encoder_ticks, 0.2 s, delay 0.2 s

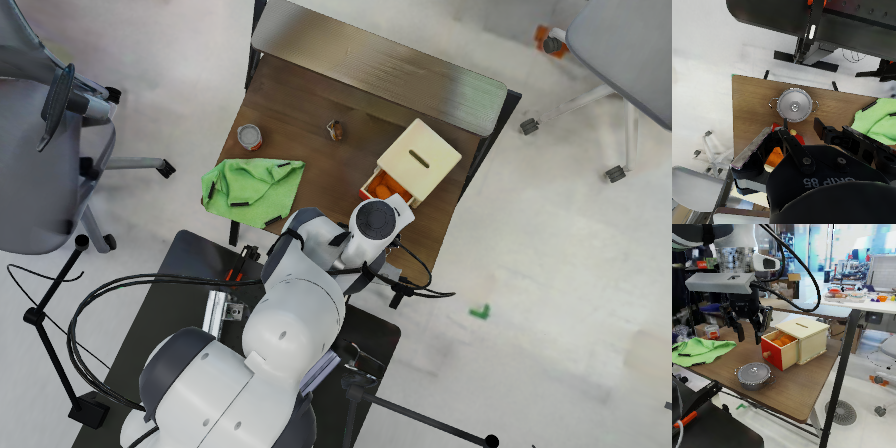R joints -12 18 0 -137 -1 157 -26, 494 -98 148, 1 -1 -100, -26 97 -1, 50. Camera 350 -88 1388, 11 5 -99, 44 -90 0
1915,2256,2050,490,2038,3829,1750,50

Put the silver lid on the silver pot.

1913,2260,2054,497,2039,3816,1750,50
